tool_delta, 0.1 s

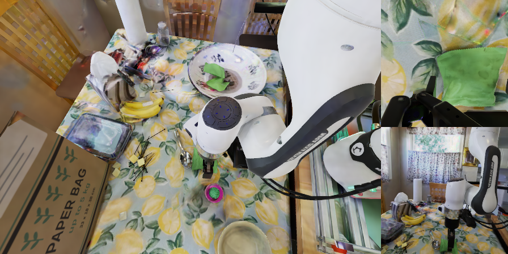R 61 616 184, 0 100 4, -9 4 -100, 88. Camera 638, 0 89 45, 100 -1 0

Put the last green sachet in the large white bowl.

R497501517500500500501
